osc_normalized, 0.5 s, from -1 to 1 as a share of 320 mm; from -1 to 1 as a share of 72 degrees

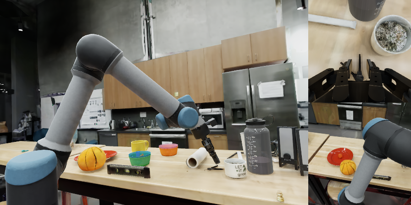R 527 -402 50, 10 -39 -92, -97 -24 0, 30. Camera -287 -539 274, 89 45 5, 46 -89 -8

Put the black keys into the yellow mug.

[-0.014, 0.068, -0.071, 0.023, 0.010, 0.144, 0.30]
